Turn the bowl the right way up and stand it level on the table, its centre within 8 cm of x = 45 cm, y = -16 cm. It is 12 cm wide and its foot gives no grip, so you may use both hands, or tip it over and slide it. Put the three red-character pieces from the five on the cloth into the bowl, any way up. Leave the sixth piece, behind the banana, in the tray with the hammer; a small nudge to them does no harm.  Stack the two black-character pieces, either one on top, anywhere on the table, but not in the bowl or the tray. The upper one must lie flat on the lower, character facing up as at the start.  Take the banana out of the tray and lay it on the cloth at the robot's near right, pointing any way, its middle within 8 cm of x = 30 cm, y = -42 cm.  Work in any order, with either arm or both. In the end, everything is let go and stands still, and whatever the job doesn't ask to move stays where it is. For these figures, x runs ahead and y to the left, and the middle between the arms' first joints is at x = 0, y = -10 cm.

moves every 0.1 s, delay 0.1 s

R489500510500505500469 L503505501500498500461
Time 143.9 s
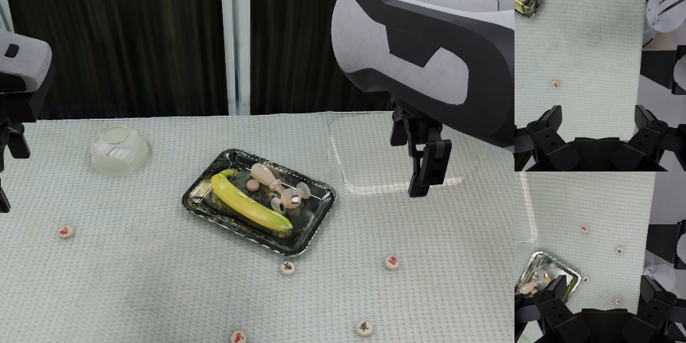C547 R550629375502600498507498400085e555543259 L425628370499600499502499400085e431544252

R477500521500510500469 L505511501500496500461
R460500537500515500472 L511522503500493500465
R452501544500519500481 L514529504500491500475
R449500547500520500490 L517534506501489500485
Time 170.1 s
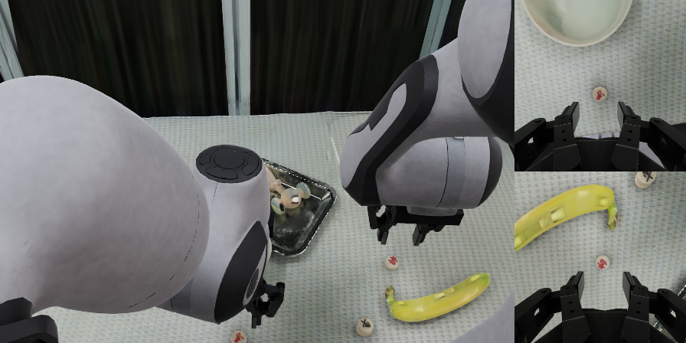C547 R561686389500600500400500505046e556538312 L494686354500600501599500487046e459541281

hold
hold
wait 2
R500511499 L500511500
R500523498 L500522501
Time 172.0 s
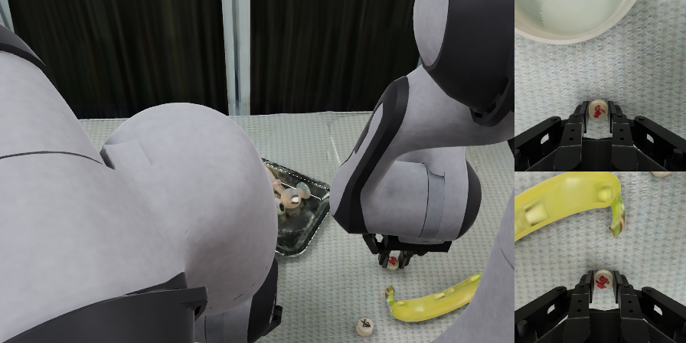C547 R561701389500600500400500505022e554544327 L495701355500600500599500486022e471547291

R495463500500494500490 L499456511
R491463498500487500490 L496456523
R489477499500476500490 L495470550
R491488500499468500490 L498483559e517508515
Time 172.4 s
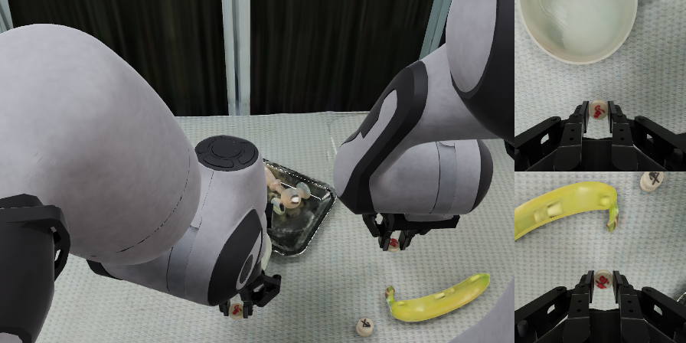C547 R559687389500600500401500490022e555539315 L494686362501600500599499486022e458541291

R496498500499481500490 L496496546
R494497501500481501490 L498504541
R491494501500470501490 L503507546
R487492500500467501490 L498519548
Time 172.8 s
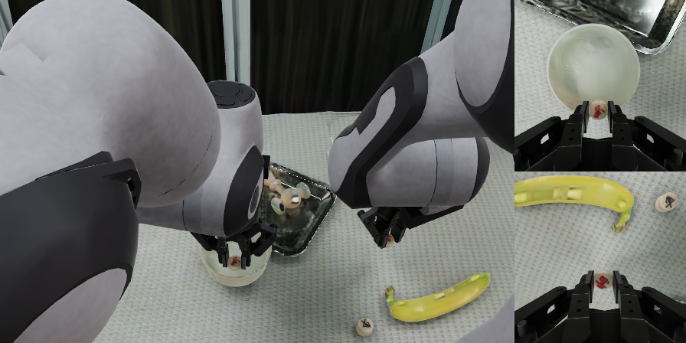C547 R556685390500600499412500453022e555538311 L493684382500600501599500486022e465545297

R488492501500470500490 L499529529
R492495501500478500490 L504533505
R495497500500485500490 L503530501
R498499500500493500490 L501515501500500500514
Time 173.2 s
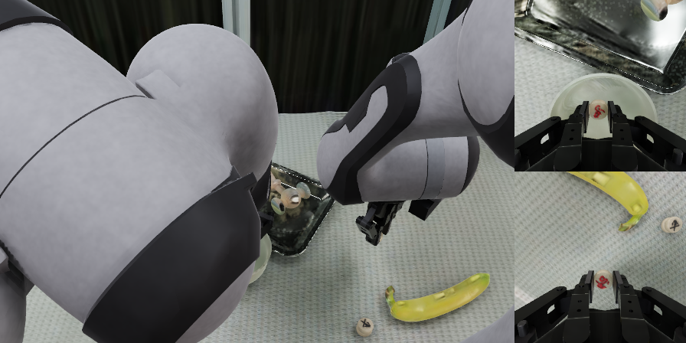C547 R552682390501600499436500423022e554537309 L492694392499600500599501486022e478554305

L500505502500500500508e506505501
L501500501500500500508
hold
L499502499
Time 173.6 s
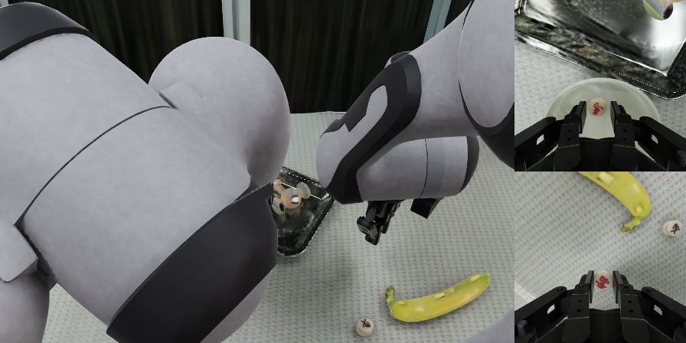C547 R552682390501600499439500421022e554537308 L493696392500600500599500486030e480556306

hold
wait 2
L500486500
L500470500
L501446498
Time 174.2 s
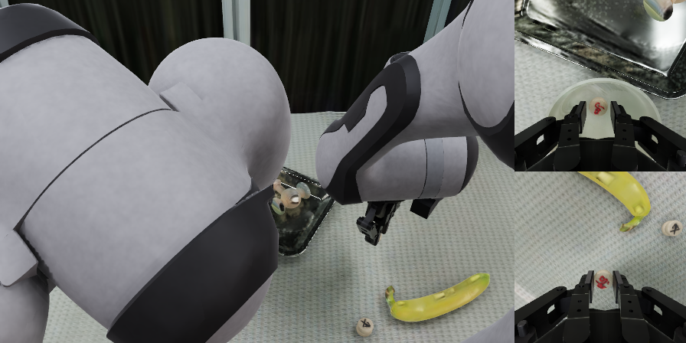C547 R551682390501600499439500421022e554537309 L493693393499600500599501486030e478555305

L499435497
R487500500 L490437498500500500516
R473499499 L484444500500500500516e460478479
R452499498 L462466504500499501512e475488484
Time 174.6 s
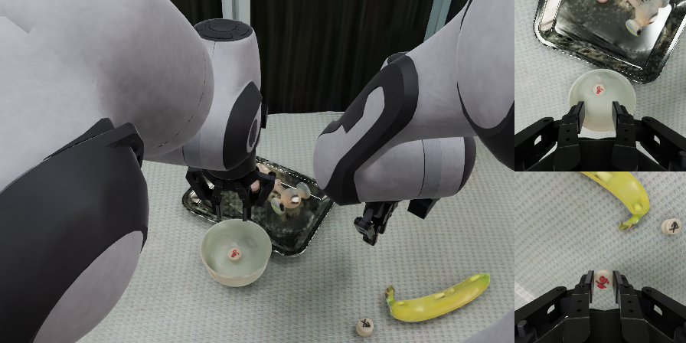C547 R549682390501600500439500421022e553537309 L491669393501600500599499486038e462544298

R442498498 L447481508
R438498499 L434495511
R438498499 L433501512
R440498499 L437500513
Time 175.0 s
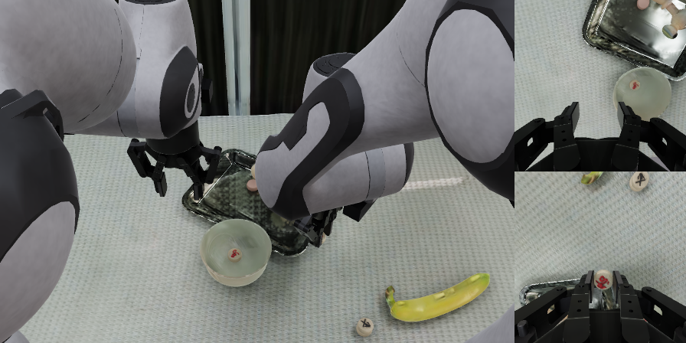C547 R525681389501600500439500421022e549538310 L468662397499600500599501487046e455540294

R440498499 L437501513
R449504499 L436501513
R458511500 L435501514
R479526500 L437501514
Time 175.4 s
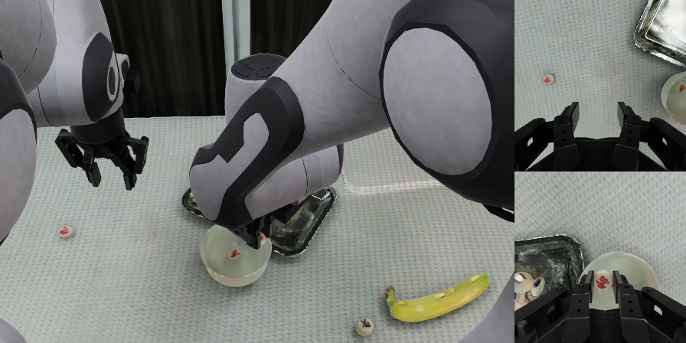C547 R502682387500600500439500421022e543540315 L441662402500600501599501487046e447539299

R490535502 L438502514
R500533501 L452514511
R500524502 L464525509
R499508502500500500514 L485544506
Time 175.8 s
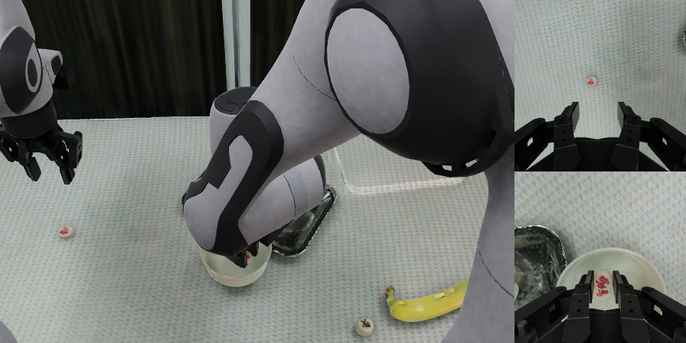C547 R498695387500600499439500421022e538544326 L418665406500600500599500487046e430539307

R499501501500500500508 L493555505
R500498501500500500508 L500549502
L500532503e484515523
L497508504e503503508
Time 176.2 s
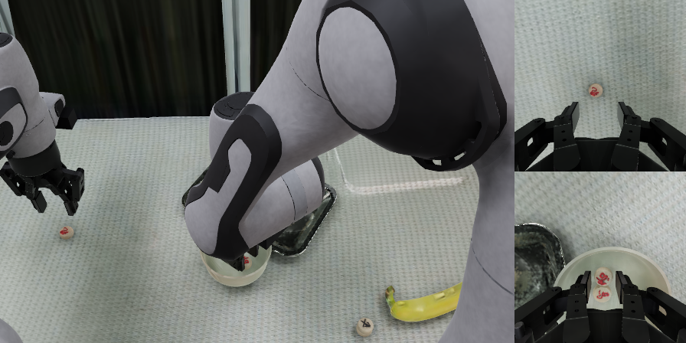C547 R497696388500600499439500421030e537545327 L415685406501600500599499487046e403546318

L501502502
hold
hold
hold
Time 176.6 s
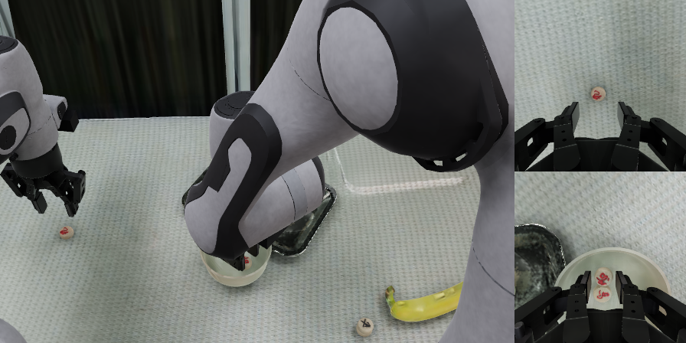C547 R498696387500600499439500421030e538545326 L415686407500600500599500487046e403547320

hold
R500484500 L500511500
R500468500 L499522501
R510452500 L500534501
R520451499 L499536503
R544471501 L499526503
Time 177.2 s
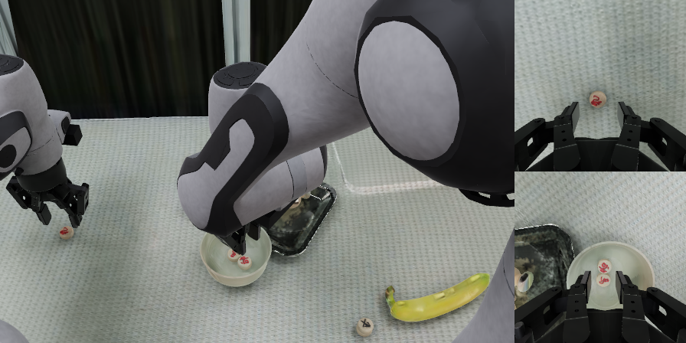C547 R500682388500600499439500421030e542540316 L414695407500600500599500487046e399552325

R559488501 L500516503
R570502502 L500506502500500500460
R569501503 L500503501500500500460
R564499503 L500501501500500500463
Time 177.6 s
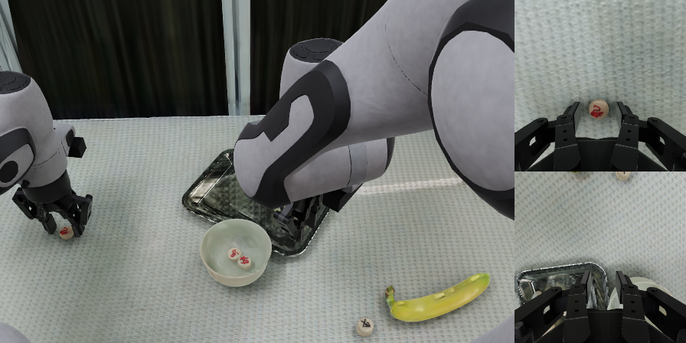C547 R524677389500600499438499421030e549537306 L414701407500600500599500487037e396556329

R563500502 L500501501500500500473
R547501502501500500530 L500500500500500500482
R532500502501500500530 L500501500500500500483
R511500501501499500527 L500501500500500500483
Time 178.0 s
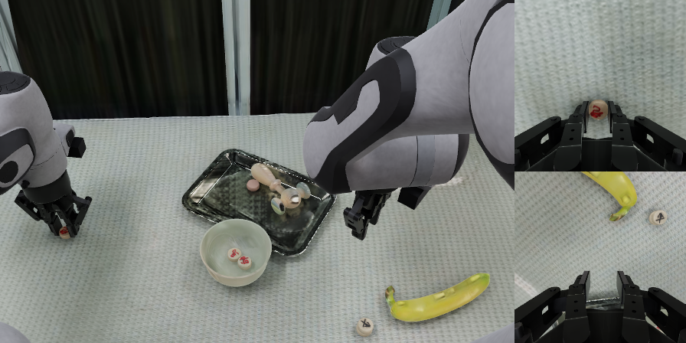C547 R547677389500600499438499421037e554536303 L414701407500600500599500487022e396556329

R504500501500499500519
R501500501500500500511
R500500501
hold
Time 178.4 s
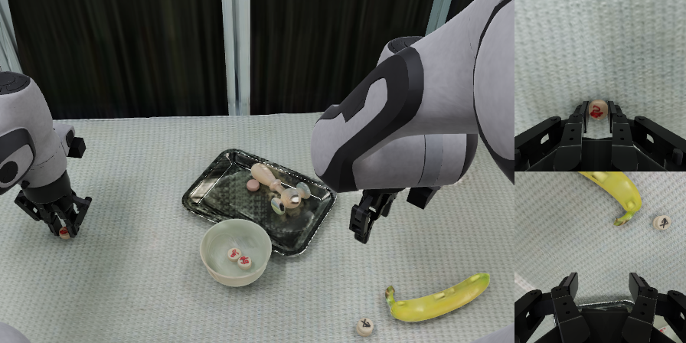C547 R549676390499600499439499421060e554536303 L414701407500600500599500487022e396556329

hold
L500486500
L500472500
L505452497
L512446493
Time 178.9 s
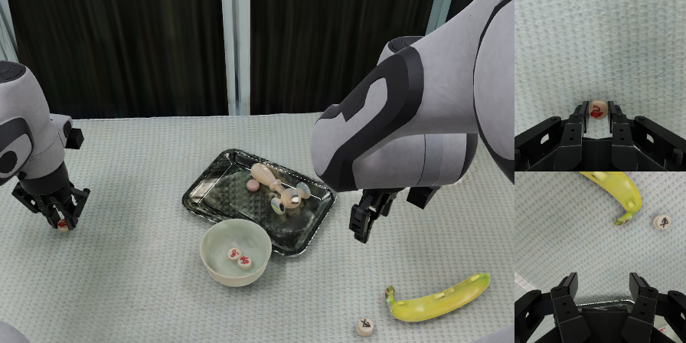C547 R549676390499600499439499421060e554536303 L414694408500600501599500487022e399552326

L534461487499506500490
L548479482499510500490
L561496479499510499490
L559498480499510499490e531492494
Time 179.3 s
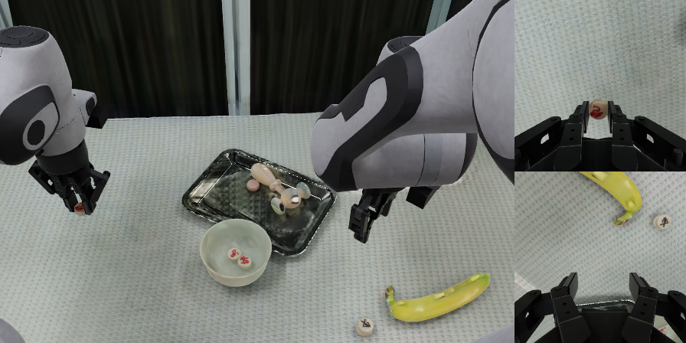C547 R549676390499600499439499421060e554536303 L430681404500600500597500478022e412543316

L558499481500509500490e531494496
L561499481500509500490
L560500481500510501490
L559500482499510500490
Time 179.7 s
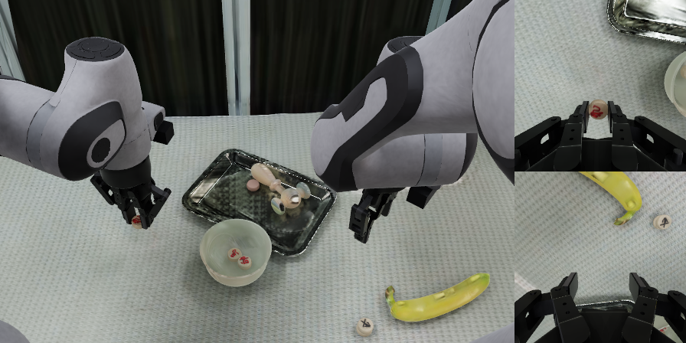C547 R549676390499600499439499421060e554536303 L456681396500600501593500463022e422541315

L559500482499509500490
L559500482500509500490e513503509
L550505485500508500490e510506515
L542509488500508501490
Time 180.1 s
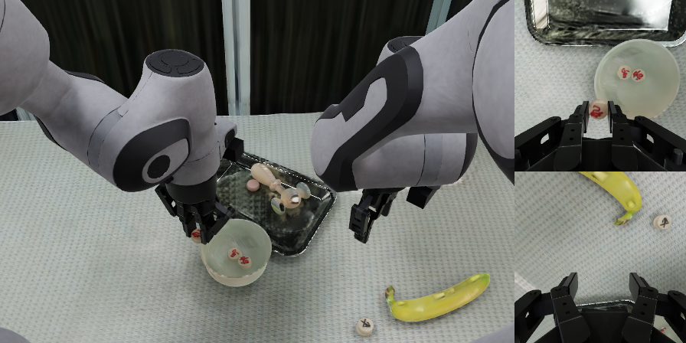C547 R549676390499600499439499421060e554536303 L481681389501600500587500450022e426542319

L524524494499504500490
L511535498
L500535501
L500526502
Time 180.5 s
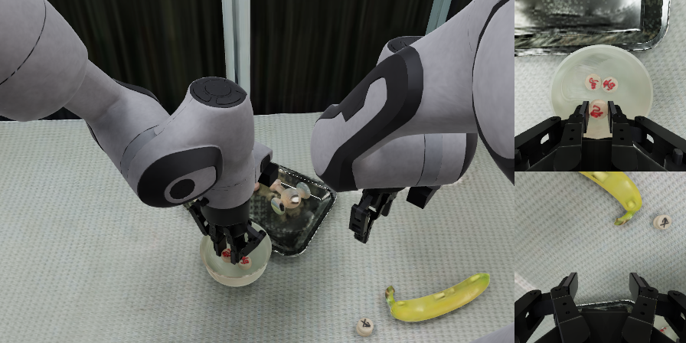C547 R549676390499600499439499421060e554536303 L490691386501600499584499446022e427548330

L500510503501500501514
L501503501501500501508
L500499500500500500508
hold
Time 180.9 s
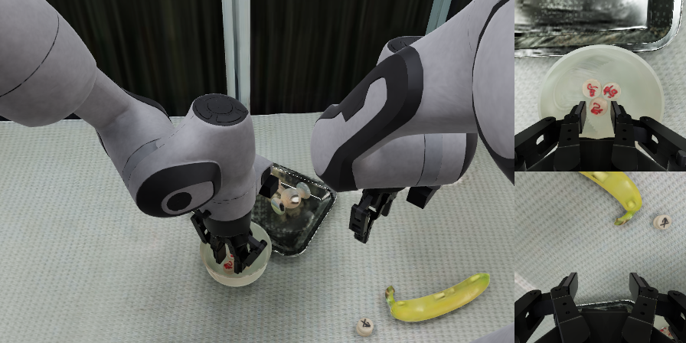C547 R549676390499600499439499421060e554536303 L491696386500600500584500446030e427551335

hold
hold
hold
hold
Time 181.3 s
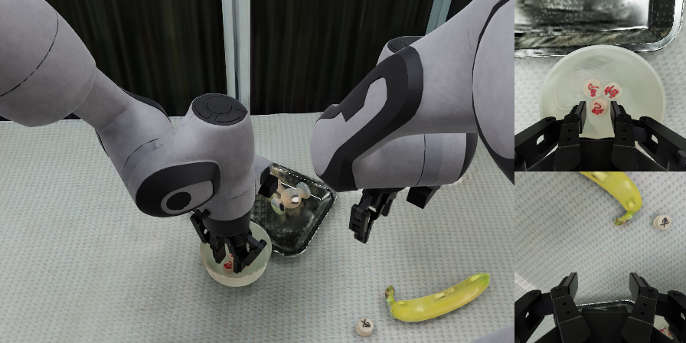C547 R549676390499600499439499421060e554536303 L490696386500600500584499446030e427551335

L500485500
L500472500
L498454500
L498447498
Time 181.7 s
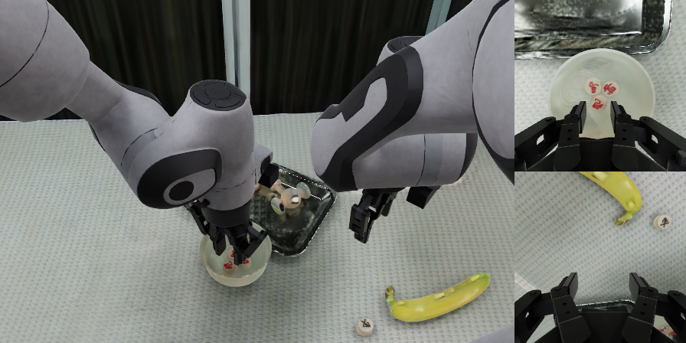C547 R549676390499600499439499421060e554536303 L491688387501600500584499446030e427547329

L499457498500500501530
L499470498500500501530e525485458
L502488498499500499526e515494480
L499496499499500499517
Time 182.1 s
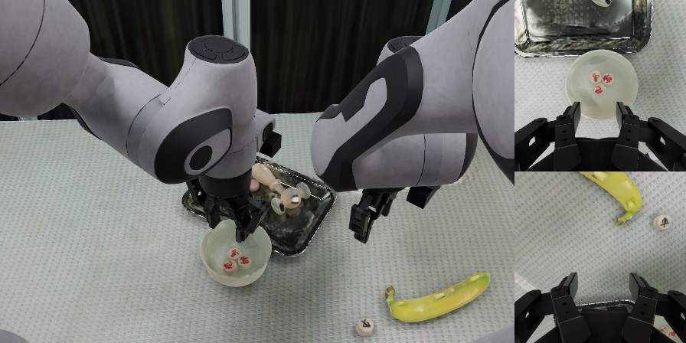C547 R549676390499600499439499421060e554536303 L490673386500600501584501446048e433540312

L500501500499501500508
hold
hold
hold
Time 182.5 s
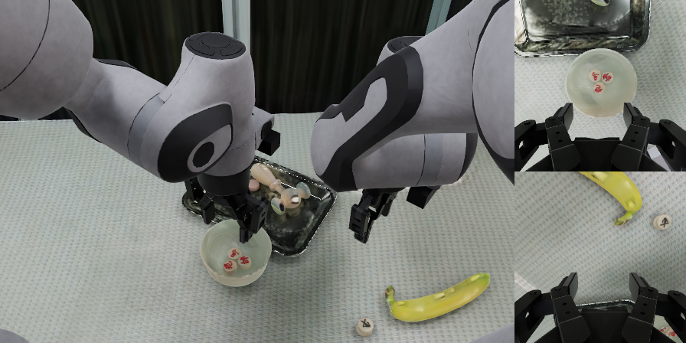C547 R549676390499600499439499421060e554536303 L490672386500600500584500445060e435539310

hold
hold
hold
hold
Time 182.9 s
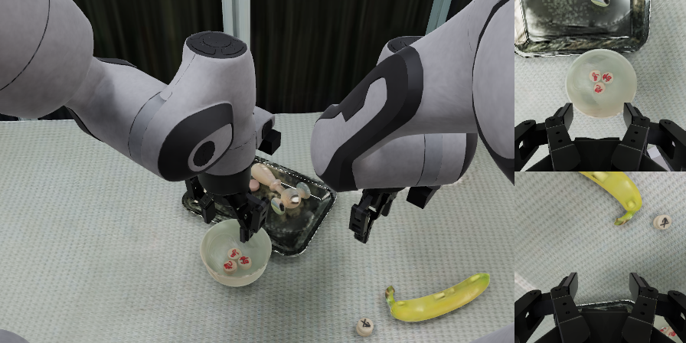C547 R549676390499600499439499421060e554536303 L490672386500600500584500446060e435539310

hold
hold
hold
hold
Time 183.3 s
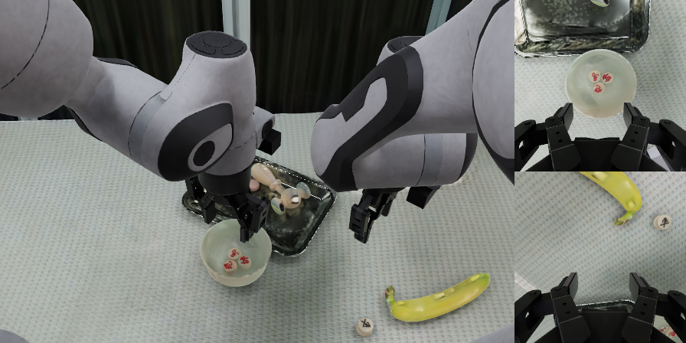C547 R549676390499600499439499421060e554536303 L490672386500600500584500446060e435539311

hold
hold
hold
hold
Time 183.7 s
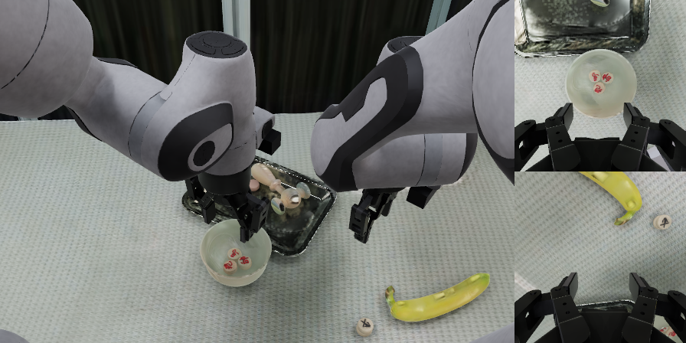C547 R549676390499600499439499421060e554536303 L490672386500600500584500446060e435539311

hold
hold
hold
hold
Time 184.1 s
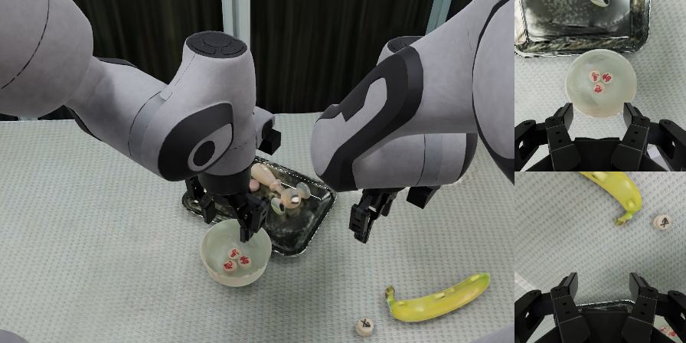C547 R549676390499600499439499421060e554536303 L490672386500600500584500446060e435539311

done
